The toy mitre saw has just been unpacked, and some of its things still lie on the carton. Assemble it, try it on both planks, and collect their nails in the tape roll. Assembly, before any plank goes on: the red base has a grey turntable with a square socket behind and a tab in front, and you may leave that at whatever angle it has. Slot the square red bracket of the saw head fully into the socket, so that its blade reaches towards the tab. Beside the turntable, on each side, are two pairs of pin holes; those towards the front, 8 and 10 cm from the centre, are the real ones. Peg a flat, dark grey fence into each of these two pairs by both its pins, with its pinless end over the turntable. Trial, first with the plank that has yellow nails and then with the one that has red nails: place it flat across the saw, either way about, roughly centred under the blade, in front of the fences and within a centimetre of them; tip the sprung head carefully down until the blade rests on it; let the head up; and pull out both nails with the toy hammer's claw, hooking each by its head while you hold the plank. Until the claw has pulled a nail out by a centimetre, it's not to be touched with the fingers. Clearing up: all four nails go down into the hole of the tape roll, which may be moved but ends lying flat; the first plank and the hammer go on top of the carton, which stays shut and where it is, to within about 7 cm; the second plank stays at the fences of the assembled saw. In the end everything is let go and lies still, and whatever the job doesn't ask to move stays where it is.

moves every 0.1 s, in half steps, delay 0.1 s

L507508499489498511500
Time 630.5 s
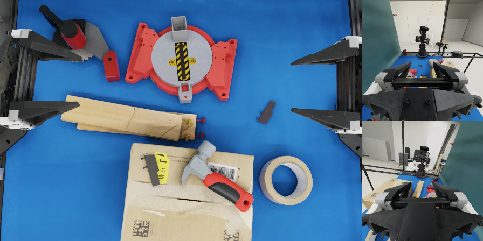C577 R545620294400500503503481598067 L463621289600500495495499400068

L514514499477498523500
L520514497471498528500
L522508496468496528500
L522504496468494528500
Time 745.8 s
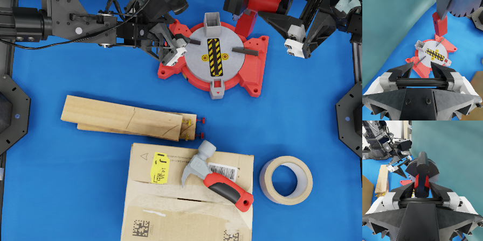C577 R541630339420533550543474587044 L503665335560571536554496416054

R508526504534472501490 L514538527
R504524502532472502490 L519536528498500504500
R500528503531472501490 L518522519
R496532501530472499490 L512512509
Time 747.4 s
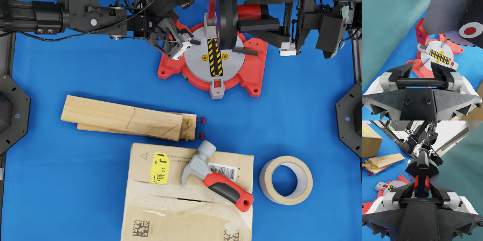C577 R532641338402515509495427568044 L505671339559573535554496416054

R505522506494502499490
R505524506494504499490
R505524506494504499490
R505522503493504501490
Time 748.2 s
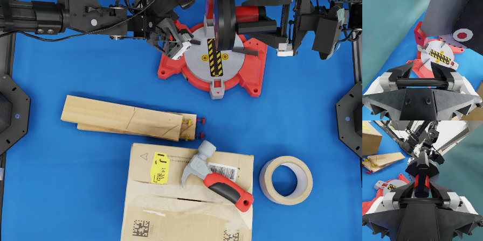C577 R531643339402515509495426567044 L505671339559573535554497416054

R508514501492504499490
R507514502492504499490
R507514502492504499490
R507514502492504499490
R507514502492504499490
R507514502492504499490
R506512501494502499490
R503506500
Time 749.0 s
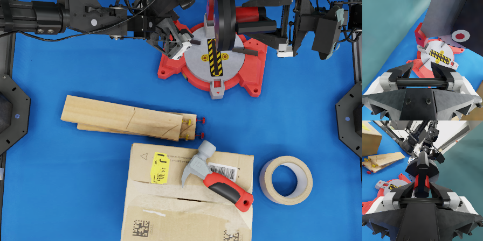C577 R532645339402516510495428569044 L505671339559573535554497416054

R503504500
hold
hold
hold
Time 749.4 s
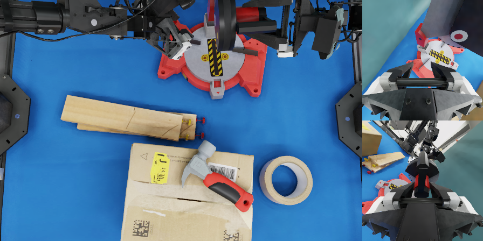C577 R532645339402516510495428569044 L505671339559573535554497416054

hold
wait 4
R497502500498502501490
R497504500496502501490
R495506497
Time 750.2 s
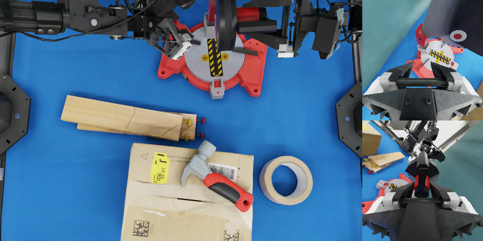C577 R532646340402515511497429570044 L505671339559573535554497416054

R495508497
R496508495
R497510492
R497510492
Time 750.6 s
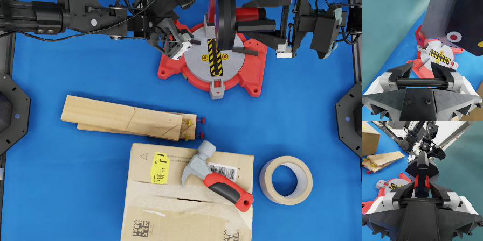C577 R532647340402516511497430571044 L505671339559573535554497416054

R495510494
R495508494
R497508492
R497508492
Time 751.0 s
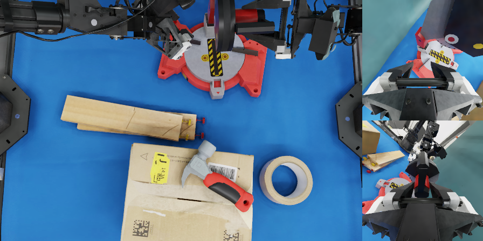C577 R532649340402516512497430571044 L505671339559573535554497416054

R497508492
R495506494
R495504494
R497504492
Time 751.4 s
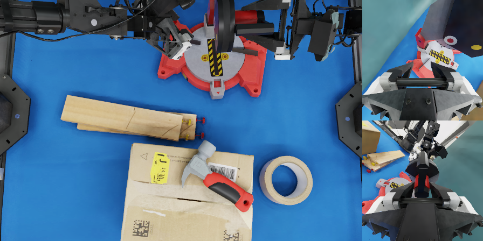C577 R532649340402515511498430571044 L505671339559573535554497416054

R497502492
R498504494
R497502492
R497504492
R497504492
R497504492
R497504492
R497504492
R497504492
R497504492
R494500489
R493498485
R493498485
R494500487
R496500488
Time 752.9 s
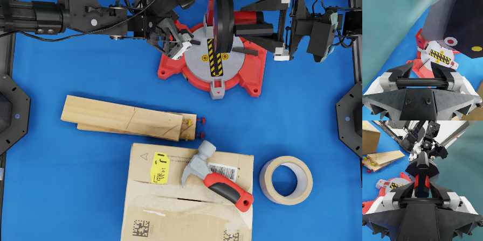C577 R532650340402515511497430571044 L505671339559573535554497416054

R497496492
R499500496
R499504498
R499504496
R499502496
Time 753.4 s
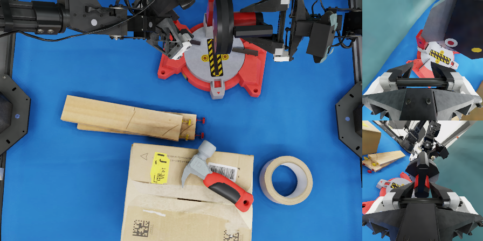C577 R532650339402515511497430571044 L505671339559573535554497416054

R499500496
R499500496
R499500496
R499500496
R499500496
R499500496
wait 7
R499500498
R498502497
R498506497
R496510498
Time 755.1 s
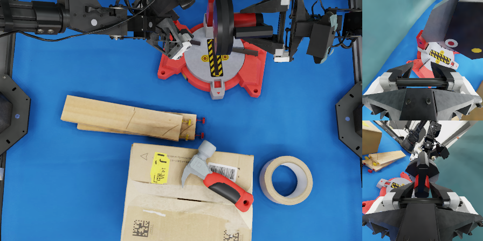C577 R532651339402516511497429571044 L505671339559573535554497416054

R496514498
R496514498
R497514500
R499520498
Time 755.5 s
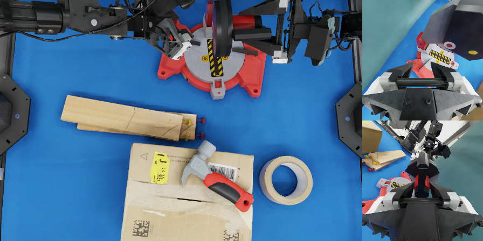C577 R531653339402515510497429570044 L505671339559573535554497416054

R499520498
R500518500
R500516497499502498490
R502516499498502497490
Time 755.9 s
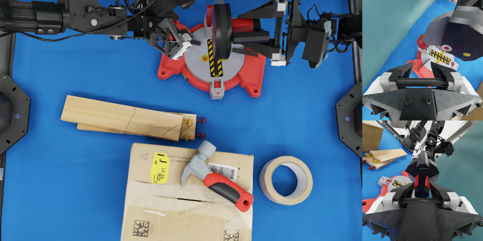C577 R531656339402516511497430571044 L505671339559573535554497416054

R500512500
R502512499
R502512499
R502512499
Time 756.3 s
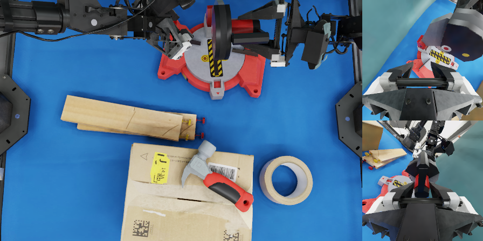C577 R531656339402515511497429571044 L505671339559573535554497416054

R502512499
R500510500
R500504500
R499498498499500498490
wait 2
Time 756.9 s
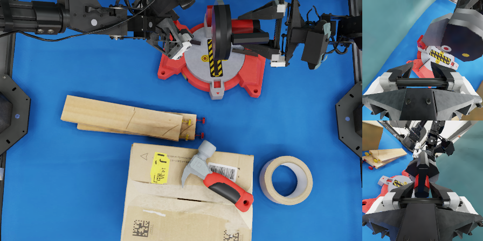C577 R531656339402515511497429570044 L505671339559573535554497416054

hold
hold
hold
hold
